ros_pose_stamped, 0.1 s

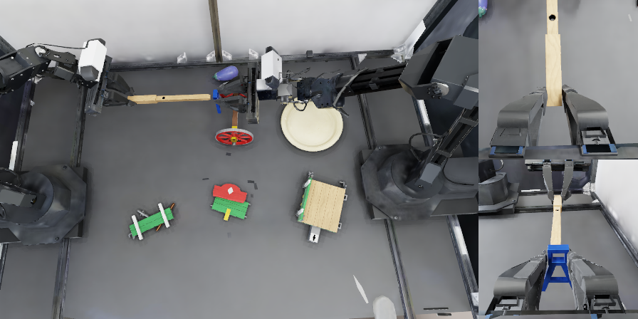R 215 0 161, 10 98 -15, 100 -10 1, 21. L 235 222 133, -8 -69 -72, -99 11 1, 16. Camera -162 -30 810, 31 -1 -95, -6 -100 -1
right_pose: {position: {x: 0.2148, y: -0.0001, z: 0.1609}, orientation: {x: -0.560, y: -0.513, z: -0.485, w: 0.433}}
right_gripper: {position: 0.0211}
left_pose: {position: {x: 0.2349, y: 0.2222, z: 0.1332}, orientation: {x: 0.619, y: -0.689, z: 0.249, w: 0.282}}
left_gripper: {position: 0.0156}

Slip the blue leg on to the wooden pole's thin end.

right_pose: {position: {x: 0.2126, y: 0.0053, z: 0.1601}, orientation: {x: -0.565, y: -0.516, z: -0.478, w: 0.430}}
right_gripper: {position: 0.0000}
left_pose: {position: {x: 0.2347, y: 0.2223, z: 0.1333}, orientation: {x: 0.619, y: -0.689, z: 0.249, w: 0.282}}
left_gripper: {position: 0.0000}
